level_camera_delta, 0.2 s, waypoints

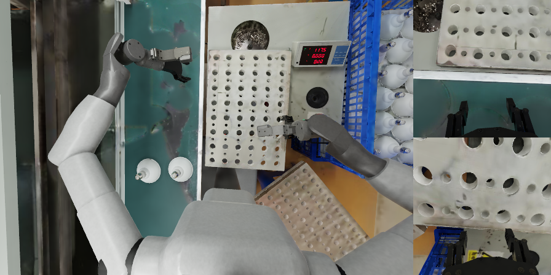R 260 789 1, 2 100 3, -14 -3 99, 59. L -155 741 238, 53 85 4, 8 0 -100, 59. Camera 818, -10 99 -6, 100 10 0

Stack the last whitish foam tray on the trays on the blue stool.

R454499558499507501501 L498500501500500500501
